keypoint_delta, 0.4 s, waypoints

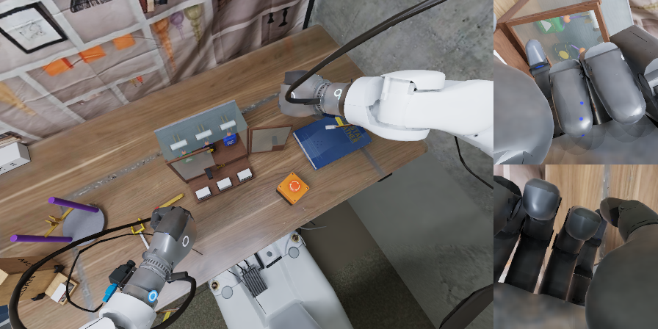R 135 486 334, 33 74 59, 87 0 -48, 0, tips -37 -155 231, -40 -161 231, -11 -127 172, 11 -127 167, 23 -134 139. L -194 555 60, -67 52 54, 62 -1 78, 30, tips -72 145 220, -72 185 221, -32 148 128, -13 151 125, 2 166 111. Camera 776, 0 94 33, 100 0 0

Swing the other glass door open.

R500497507511477519511477519t500500500i500500500 L587617574524463537504462543t500500500i500499500
